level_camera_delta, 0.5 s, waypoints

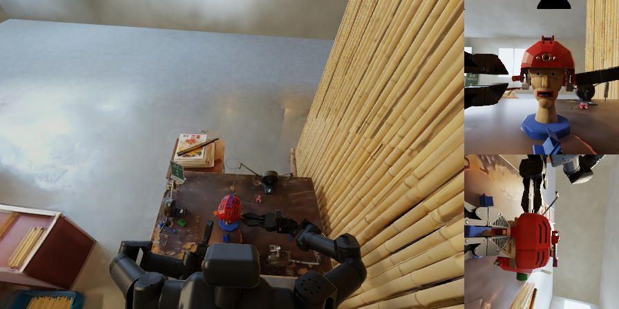R 87 1134 529, -95 21 22, 22 -2 97, 12. L -92 1139 504, 18 0 98, 3 100 0, 16. Camera 1261, 2 75 66, 100 -2 0

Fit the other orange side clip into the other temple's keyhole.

R496500501500500501488 L500500500500500500501
